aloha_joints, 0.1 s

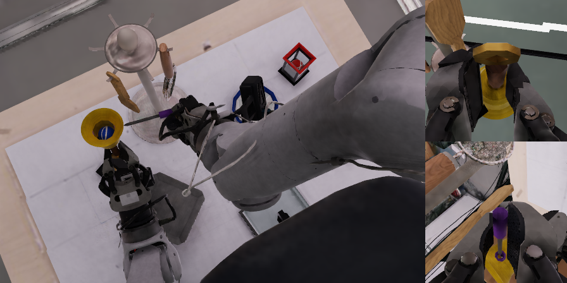R joints 48 -104 -63 -116 -157 -36 -7, 430 -18 295, 66 16 -73, -75 14 -65, 10. L joints 83 -88 -62 -55 -102 -14 -61, 443 114 219, 91 -16 38, 17 98 1, 14. Camera 195 35 1134, 19 -10 -98, -45 -89 0
[1.440, -1.542, -1.091, -0.964, -1.783, -0.236, -1.069, 0.11, 0.843, -1.823, -1.093, -2.021, -2.734, -0.632, -0.127, 0.09]

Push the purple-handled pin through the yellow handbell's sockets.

[1.440, -1.542, -1.091, -0.964, -1.783, -0.236, -1.069, 0.00, 0.836, -1.833, -1.092, -2.008, -2.735, -0.634, -0.127, 0.00]
